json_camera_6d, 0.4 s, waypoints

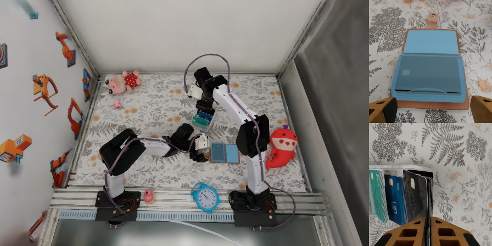R 106 -104 976, -1 16 99, 40 -91 15, 2. L 116 134 947, 87 25 43, 0 87 -49, 66. Camera 946, -1 -48 -87
{"right": {"position": [0.106, -0.104, 0.976], "rotation": [-0.918, -0.393, 0.057, 0.397, -0.906, 0.149], "gripper": 0.002}, "left": {"position": [0.116, 0.134, 0.947], "rotation": [0.499, -0.427, -0.754, -0.004, 0.869, -0.495], "gripper": 0.066}}

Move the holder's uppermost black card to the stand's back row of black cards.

{"right": {"position": [0.115, -0.112, 0.987], "rotation": [-0.919, -0.390, 0.057, 0.394, -0.902, 0.177], "gripper": 0.000}, "left": {"position": [0.116, 0.134, 0.947], "rotation": [0.498, -0.428, -0.754, -0.002, 0.869, -0.495], "gripper": 0.066}}
